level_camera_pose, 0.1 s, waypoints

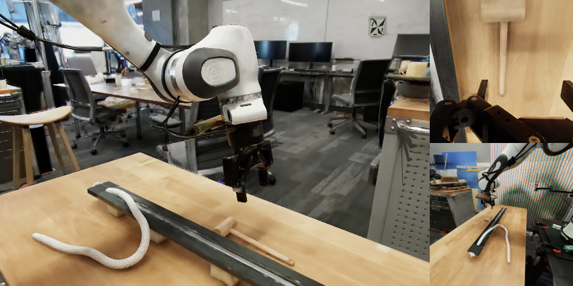R 82 308 586, 15 98 -9, 64 -3 77, 80. Camera 430, 0 31 95, 100 1 0
R521577396515598491564497577080

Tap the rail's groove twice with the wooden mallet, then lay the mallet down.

R517573394511599490564500577084
